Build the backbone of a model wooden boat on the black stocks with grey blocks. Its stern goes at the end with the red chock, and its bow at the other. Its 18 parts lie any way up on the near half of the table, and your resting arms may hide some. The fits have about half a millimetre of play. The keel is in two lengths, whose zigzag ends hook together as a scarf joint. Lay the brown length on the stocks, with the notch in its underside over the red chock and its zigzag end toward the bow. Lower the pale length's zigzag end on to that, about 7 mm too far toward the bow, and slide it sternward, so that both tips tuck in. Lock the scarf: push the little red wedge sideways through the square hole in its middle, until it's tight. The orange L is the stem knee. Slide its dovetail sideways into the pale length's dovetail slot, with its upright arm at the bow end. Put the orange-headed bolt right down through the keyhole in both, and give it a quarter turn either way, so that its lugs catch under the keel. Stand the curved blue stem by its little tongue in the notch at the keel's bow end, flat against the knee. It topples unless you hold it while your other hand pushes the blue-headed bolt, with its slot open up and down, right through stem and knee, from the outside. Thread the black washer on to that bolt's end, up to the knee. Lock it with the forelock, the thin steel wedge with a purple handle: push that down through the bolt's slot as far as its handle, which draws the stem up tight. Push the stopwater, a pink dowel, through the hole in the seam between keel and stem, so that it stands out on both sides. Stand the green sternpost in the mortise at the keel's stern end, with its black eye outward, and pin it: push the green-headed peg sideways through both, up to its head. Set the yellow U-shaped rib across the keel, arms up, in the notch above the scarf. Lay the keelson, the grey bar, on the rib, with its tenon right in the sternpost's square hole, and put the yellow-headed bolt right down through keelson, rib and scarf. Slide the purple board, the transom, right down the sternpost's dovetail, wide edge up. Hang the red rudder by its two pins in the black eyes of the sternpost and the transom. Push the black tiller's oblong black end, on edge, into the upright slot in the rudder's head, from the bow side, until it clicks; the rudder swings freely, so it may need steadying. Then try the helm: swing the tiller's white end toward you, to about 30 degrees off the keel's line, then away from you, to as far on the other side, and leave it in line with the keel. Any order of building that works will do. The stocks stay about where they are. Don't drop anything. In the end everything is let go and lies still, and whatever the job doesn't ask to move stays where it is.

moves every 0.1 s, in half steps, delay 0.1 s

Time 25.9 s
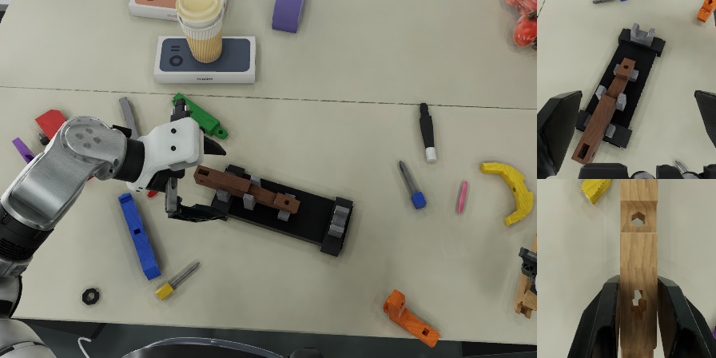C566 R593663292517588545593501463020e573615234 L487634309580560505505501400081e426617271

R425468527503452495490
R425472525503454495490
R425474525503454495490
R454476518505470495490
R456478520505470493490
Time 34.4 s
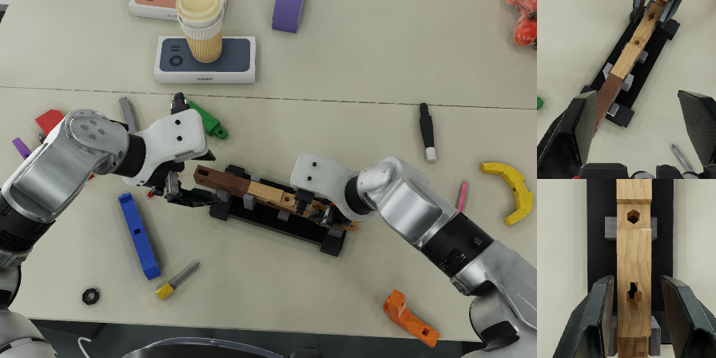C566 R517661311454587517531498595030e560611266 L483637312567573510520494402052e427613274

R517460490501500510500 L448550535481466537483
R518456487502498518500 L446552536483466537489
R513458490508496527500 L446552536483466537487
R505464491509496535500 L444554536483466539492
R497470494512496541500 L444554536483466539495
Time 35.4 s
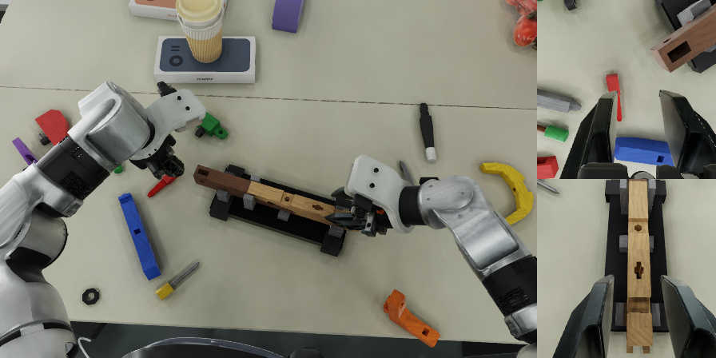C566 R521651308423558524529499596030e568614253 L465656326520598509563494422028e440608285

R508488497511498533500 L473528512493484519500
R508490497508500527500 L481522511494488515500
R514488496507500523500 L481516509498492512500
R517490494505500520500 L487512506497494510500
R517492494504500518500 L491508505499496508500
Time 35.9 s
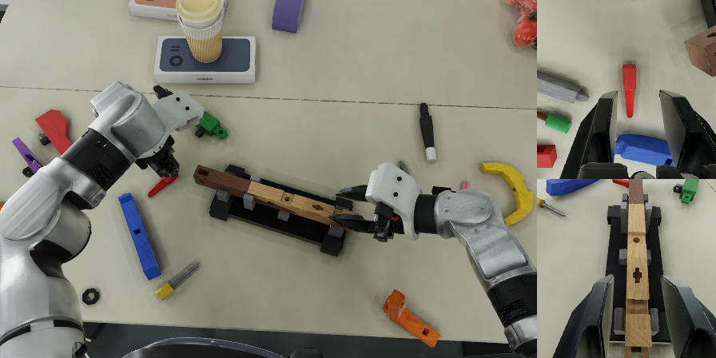C566 R523650307414543526529499596030e569617250 L462661327511599506569496428028e445609287

R515492494504500514500 L491506505499496508500
R515492492504500512500 L491506505501498508500
R513494492501500510500 L492506503501498508500
R513494494501500510500 L493502505
R515496494501500510500 L494500503
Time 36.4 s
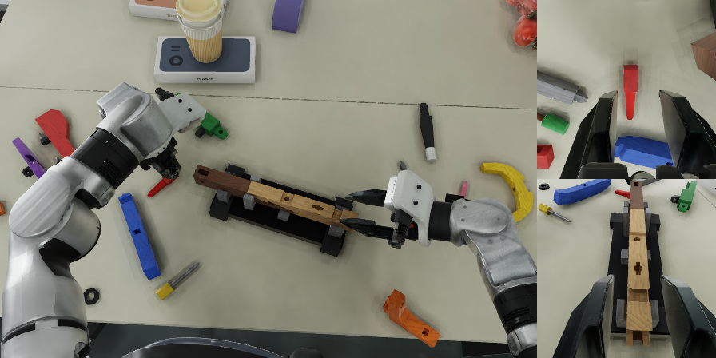C566 R526649306411536527528498596030e568619249 L462662328509599504571497429028e447609287

R511498494499500508500 L492500503
R508498497 L492500503
R502498498 L493500505
L494500503
R500496498 L496500503
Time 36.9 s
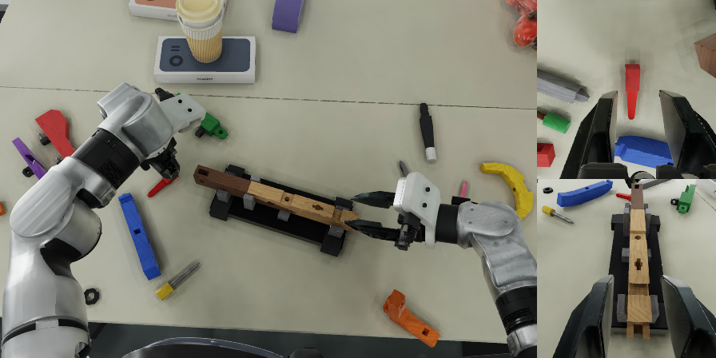C566 R527649306410534526528499596030e568620249 L461663328507600505571498430028e447609287

R500496498
hold
hold
hold
L500512502
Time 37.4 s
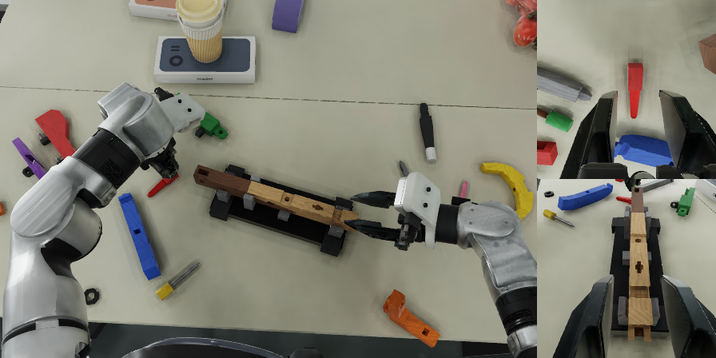C566 R527649305409533527528499596030e568620249 L461663328507600505571499429028e447610287

L498524502
L500522500
L498522498
L500520500
L500524500
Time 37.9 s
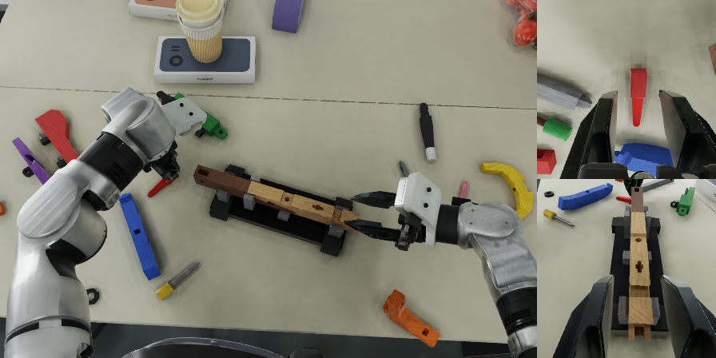C566 R527649305409533527528500596030e568620248 L461666328506600506571500429028e448611287

L500520500
L500520498
L500520498
L500516498
L498512498
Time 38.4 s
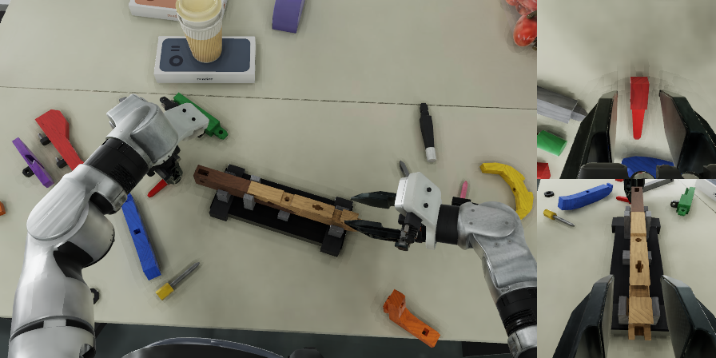C566 R527649305409533527528500596030e568620248 L461670329506600506571500429028e450613287

L497510496
L499508496
L501506496
L501504496500500498477
L499504496500500498477
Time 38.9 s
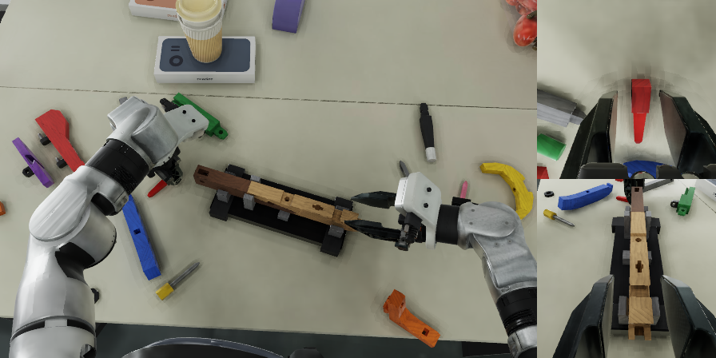C566 R527649305409533527528500596030e568620248 L461670329506600506571500429017e450613287

L499504496498500498488
L499504496498500498494
L499504496498500498494
L499504496498502498494
L499504496
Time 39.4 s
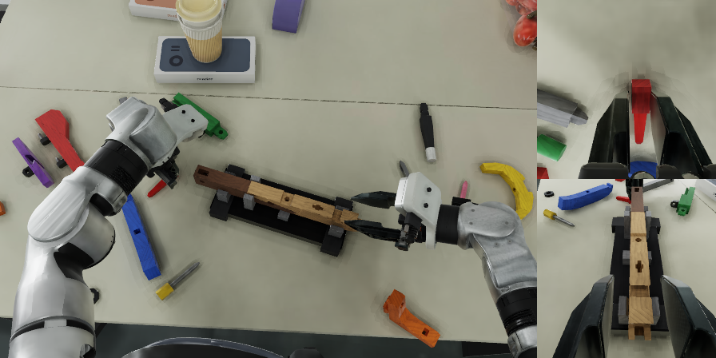C566 R527649305409533527528500596030e568620248 L461671329507600506571500429012e449614287

L500504498
hold
hold
hold
hold
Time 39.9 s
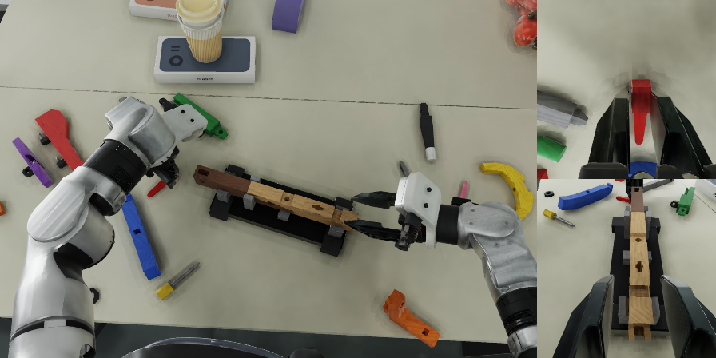C566 R527649305409533527528500596030e568620248 L461671329508600506570499429012e449613287

L502502498
hold
L502502498
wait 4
L499488496
L499472496
L501466492498508502490
L507462491498518502490
L514464482498532502490
L517464475496540503490
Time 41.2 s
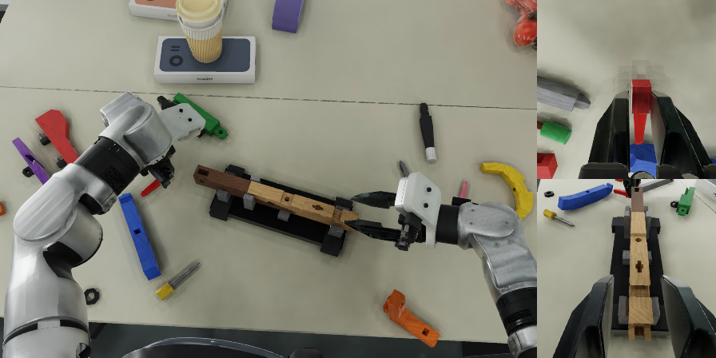C566 R527649305409533527528500596030e568620248 L460666327506600503564499423012e446611286

L522466467496546503490
L525468462496548503490
L526470458496548503490
L528470458498550502490
L529474460498550502490
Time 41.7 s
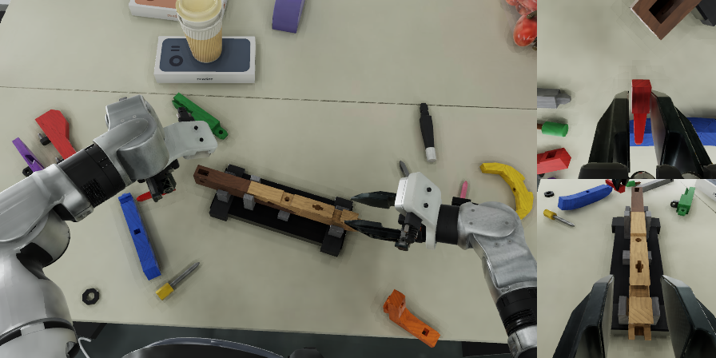C566 R527649305409533527528500596030e568620248 L463661318503600497535496406012e440607285

L527476460498550502490
L527478462498548502490
L525478462498548502490
L527480464498548502490
L528480466498548502490
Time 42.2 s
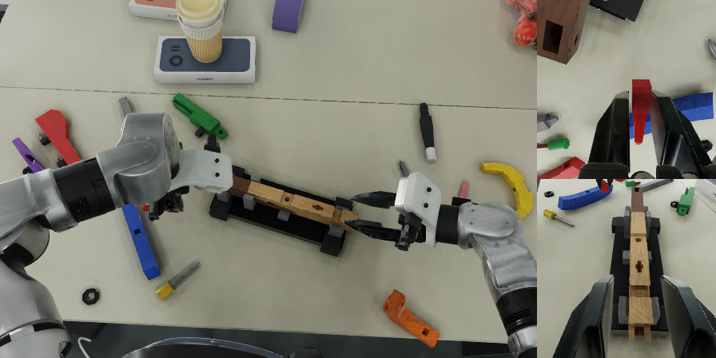C566 R527649305409533527528500596030e568620248 L468658308499600493500493400012e438603284

L528482466499548504490
L528484468499548504490e509470505
L526488470498548502490e511470507
L528492466494548503490
L526496470496548503490
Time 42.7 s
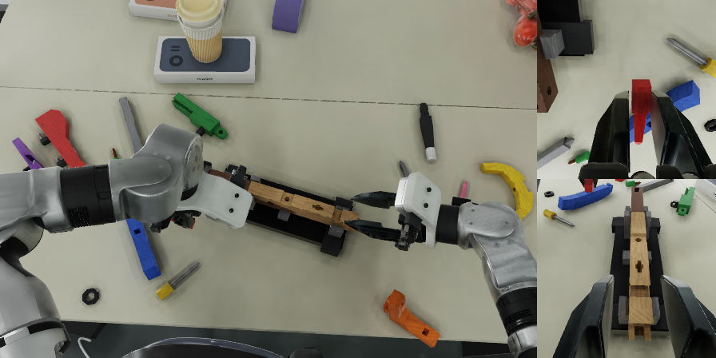C566 R527649305409533527528500596030e568620248 L473655301493599491465489407012e439599285

L529494474498548502490
L529494478498550502490
L530494480498548502490
L528494484498548502490
L526494484498548502490e527476508
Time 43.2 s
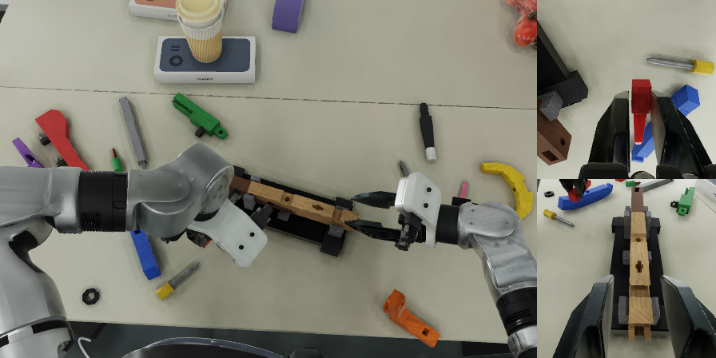C566 R527649305409533527528500596030e568620248 L478656295488599491435485425012e443597287

L527496488498548502490e531474508
L526500486496548503490
L529506488494546503490
L532504496496546503490
L531502504500548502490
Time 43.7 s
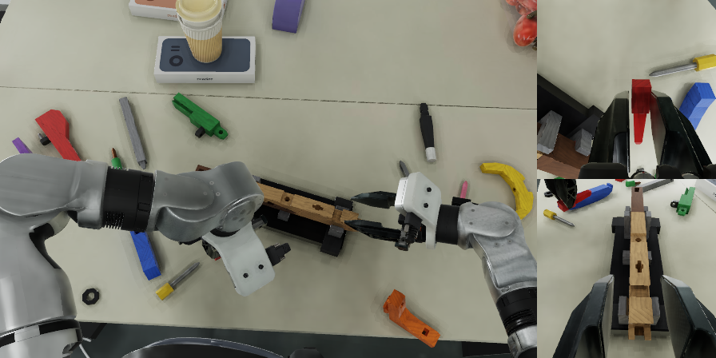C566 R527649305409533527528500596030e568620248 L484657292482598492413481454012e449594288

L527502504498548502490
L527502506500548502490e537484505
L527502508498546502490e541482504
L528506510498546502490
L530510510496544503490
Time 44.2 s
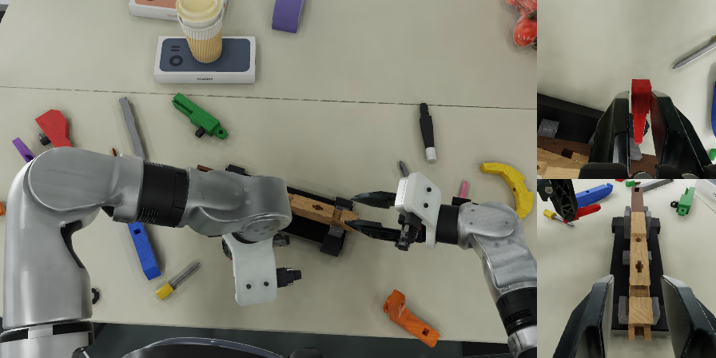C566 R527649305409533527528500596030e568620248 L488659292477597497404476489012e457594290

L531506518498544500490
L527504520500540500490
L519502518500530500490
L516502516500524500490e526490496
L514500516500522500490e526490496
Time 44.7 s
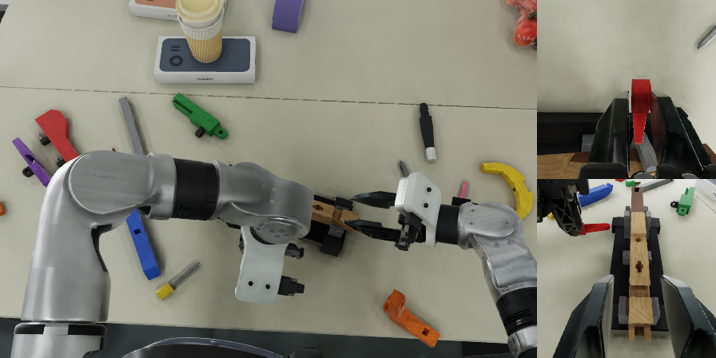C566 R527649305409533527528500596030e568620248 L493661294474597501405474516012e464595290

L514500516500518498490
L512498512498514498490
L512496514500514498490
L512498512500510498490
L510498511502508498490
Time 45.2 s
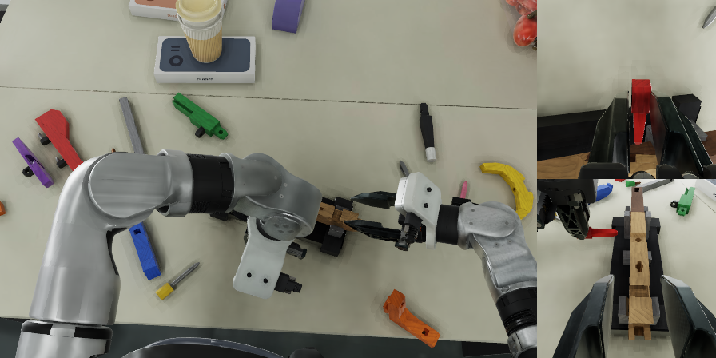C566 R527649305409533527528500596030e568620248 L494661297474596503408474528012e467595289

L509498509
L509496509502506498490
L509496507e510490497
L509496505e508488497
L506496503
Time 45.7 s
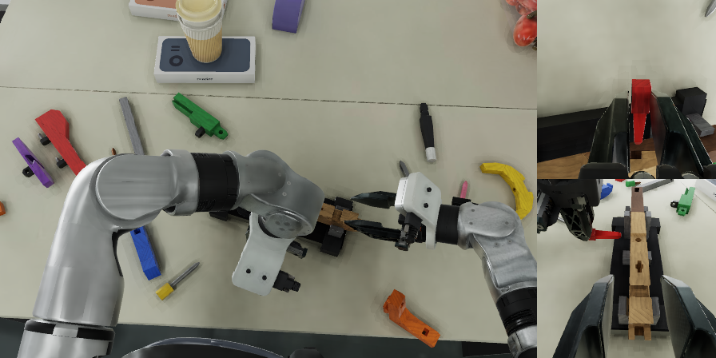C566 R527649305409533527528500596030e568620248 L494661298473596505409473533012e468595289

L508496501
L508494503
L508494503
L506496503
L504498501
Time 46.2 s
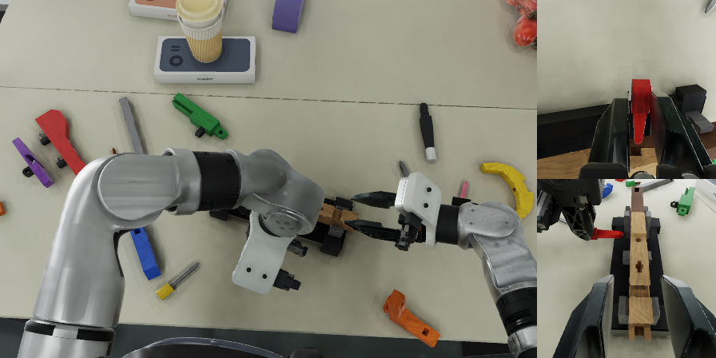C566 R527649305409533527528500596030e568620248 L495661298474596505409474532012e469594289

hold
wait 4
L502498502
L503498506
L503498508
L501500510
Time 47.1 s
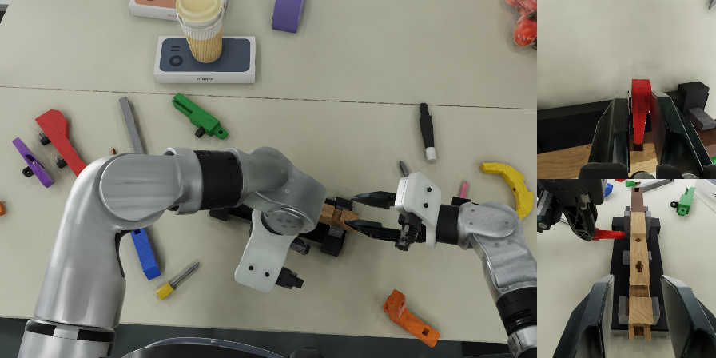C566 R527649305409533527528500596030e568620248 L496661299475597505409475532012e470594289

L501500510
L501502510
L499502510
L499502510
L500502514
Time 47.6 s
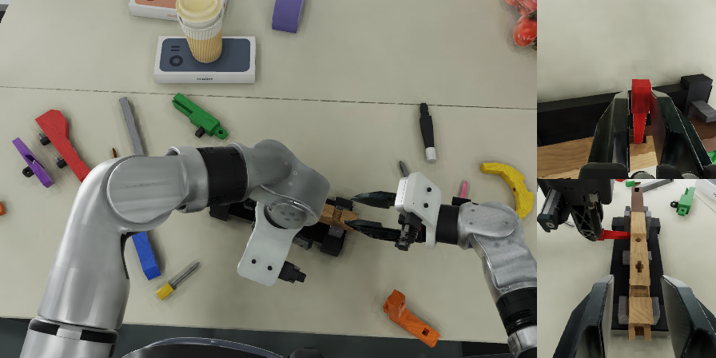C566 R527649305409533527528500596030e568620248 L497660300475597504409475534012e471595289

L502502518
L503502522
L504500526504494499490
L504500530506492499490
L502498530508492499490
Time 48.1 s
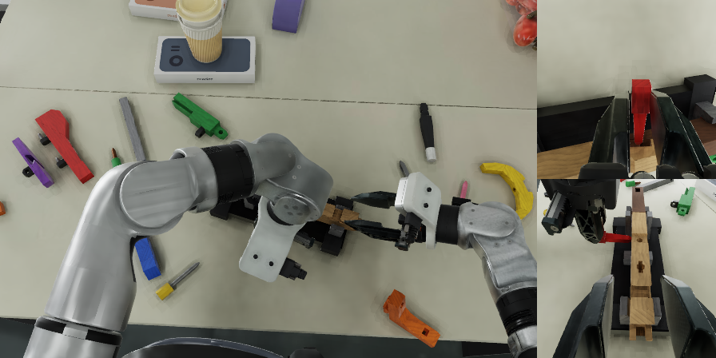C566 R527649305409533527528500596030e568620248 L498661301474597502410475536012e473597288

L502496530508492499490
L500496530508494499490
L500496532508492499490
L500496530508494501490
L498496531508494501490
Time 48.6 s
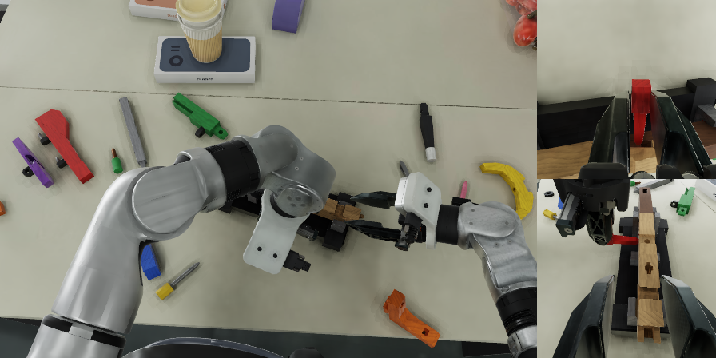C566 R527649305409533527528500596030e568620248 L499661303475597501409477535012e475599288

L498496529508494501490
L496496527508492501490
L496496529508492501490
L496496529508492501490
L496496529508492501490
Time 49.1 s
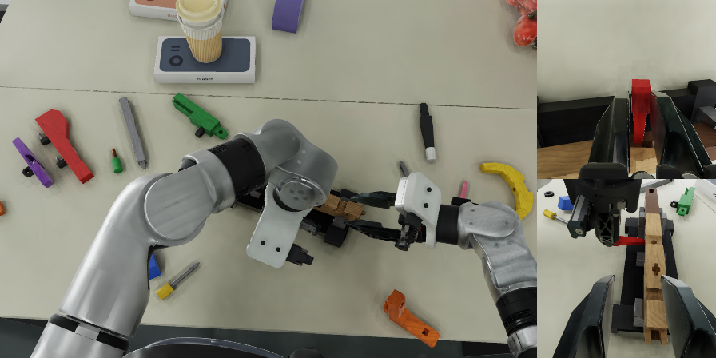C566 R527649305409533527528500596030e568620248 L500662305476597501409477535012e477601287

L493494525508494503490
L493494521508494503490
L493494519508494503490
L492496517508494503490
L493496519508494503490
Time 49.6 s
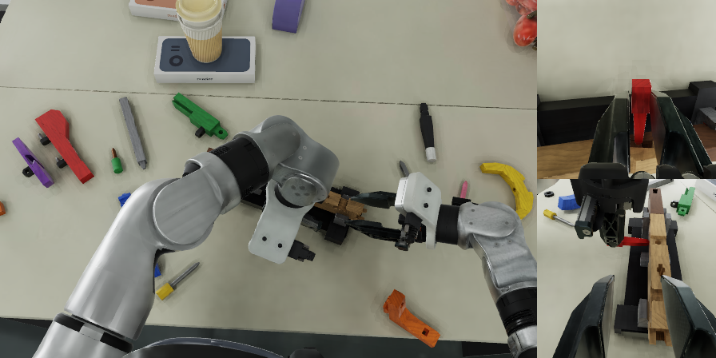C566 R527649305409533527528500596030e568620248 L500662306476597501409478535012e479602286

L493496519508494503490
L493496519508494503490
L490496517508494503490
L490496517508494503490
L490496517508494503490
L491494519508494503490
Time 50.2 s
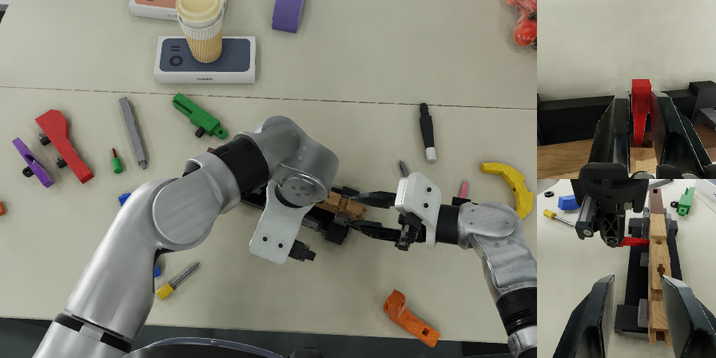C566 R527649305409533527528500596030e568620248 L500662306477597501409478535012e478602286

L490496517508494503490
L490496517508494503490
L492496513506496503490
L491496511506496503490
L491496507504496501490
L492496503
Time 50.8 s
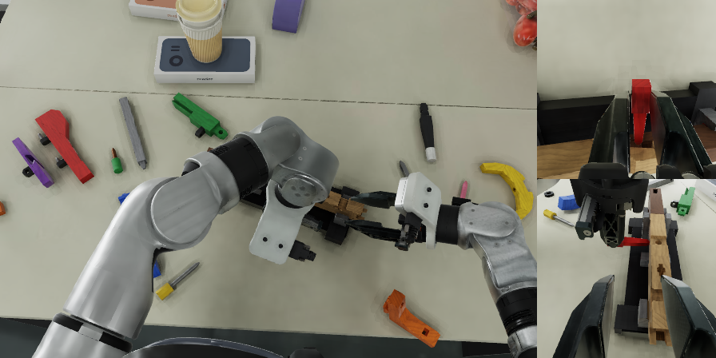C566 R527649305409533527528500596030e568620248 L501662306477597501408478533012e478601287

L492496499502500502490
L493498495
L495500491
L496504486498504500490
L498504484
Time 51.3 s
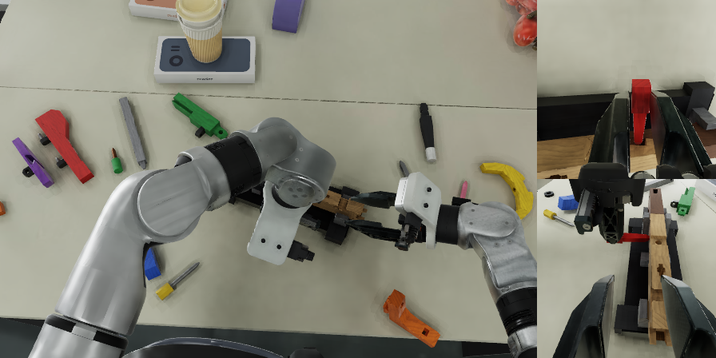C566 R527649305409533527528500596030e568620248 L500661306477597503408477532012e476599287

L498504486
L499502490
L499502494
L497502496
L497502496
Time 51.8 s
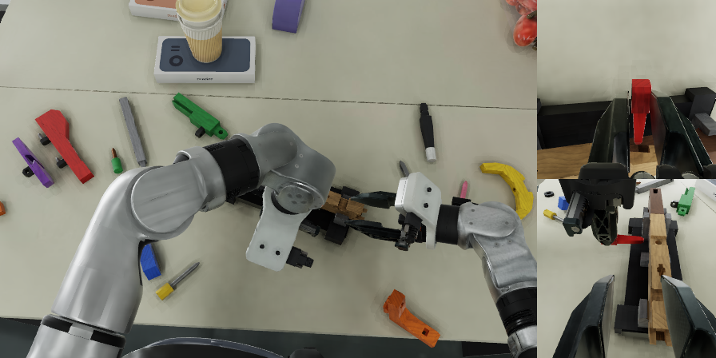C566 R527649305409533527528500596030e568620248 L500661304477597502408478533012e475598288

L497502496
hold
hold
hold
R508498515 L502500498498496500490
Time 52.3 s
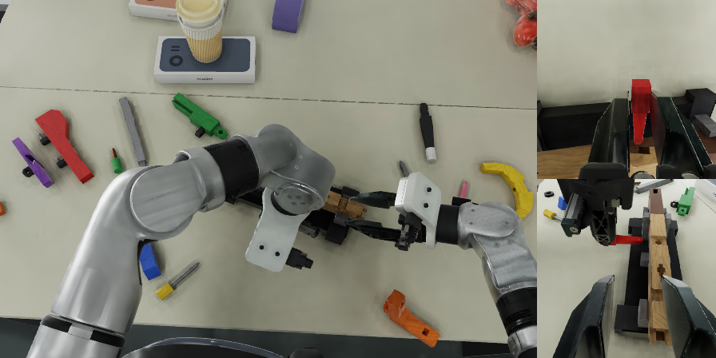C566 R527649305409533527528500596030e568620250 L499661304477597502408478533012e474598288

R515496532 L505498493498492498490
R517500538 L512492484497484496490
R516510530 L520486471497478492490
R512512514 L532480457497468492490
R505508505 L543480444497464490490
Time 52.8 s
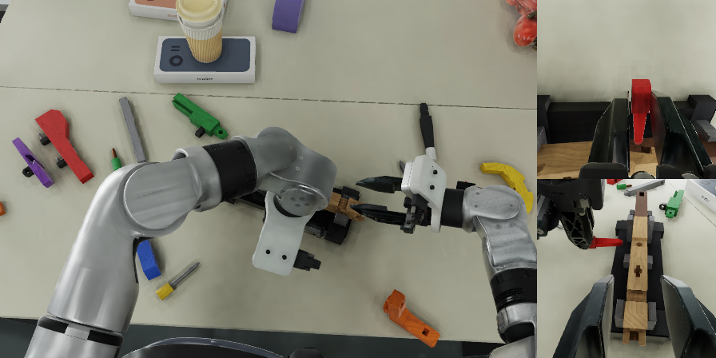C566 R530648312409532527529500596030e565620254 L502659301481598500404481522012e474596288

R502504500 L551484432496458488490
L553488428496456488490
L538494450495470491490
L542502450494470489490
L547508443496466486490
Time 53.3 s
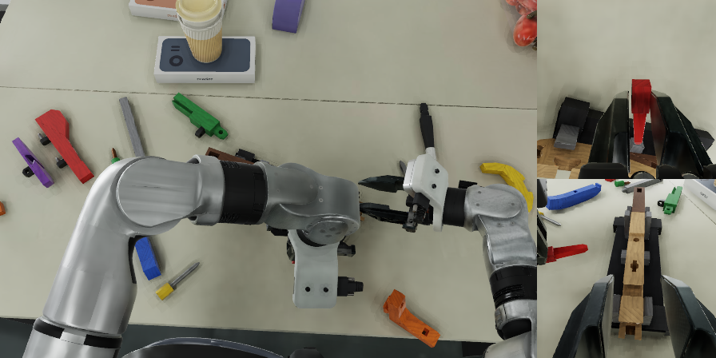C566 R530649312409533527529500596030e565621255 L511657290488599495401488497012e475593287

L538506452497472490490
L536510457497472490490
L537516459497472490490
L534518457497476490490
L526520466495478493490
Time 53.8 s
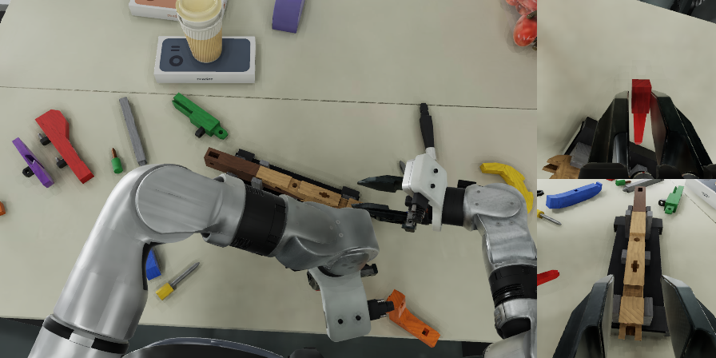C566 R530649312409533527528500596030e565620255 L519661280496600494403495478012e479594286

L520520473495480495490
L520520473495484495490
L517516477497486494490
L514514482497488494490
L510514484495490497490
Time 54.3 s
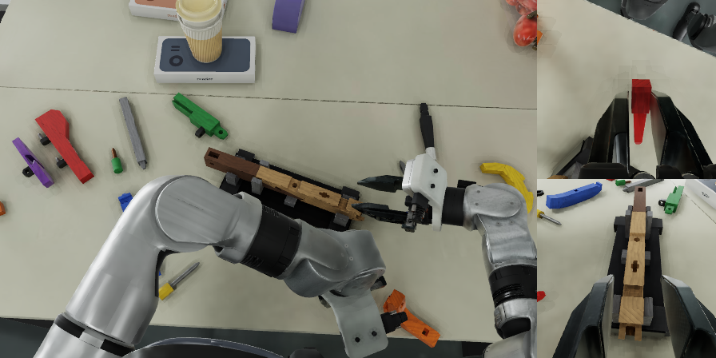C566 R530649312409533527528500596030e565620255 L522664277500600494406498466012e482597285

L510516484495492497490
L508512487495496497490
L507510491495494497490
L505512489495494497490
L503510492496496499490
